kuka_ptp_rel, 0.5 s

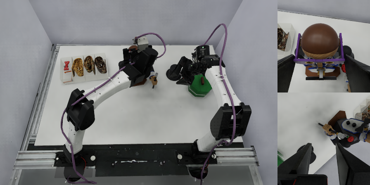R joints 2 91 84 -54 -25 34, 355 -200 200, 42 44 -80, 29 76 57, 53. L joints -48 115 106 -17 -56 -23, 454 4 258, 95 19 -25, 19 -98 0, 86. Camera -170 17 962, 50 -3 -87, -2 -100 3

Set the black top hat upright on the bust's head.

R: GRIP(52.6)
L: PTP_REL {A1 -1.48, A2 -1.83, A3 -1.75, A4 -1.27, A5 -1.35, A6 -1.53}
L: GRIP(91.7)
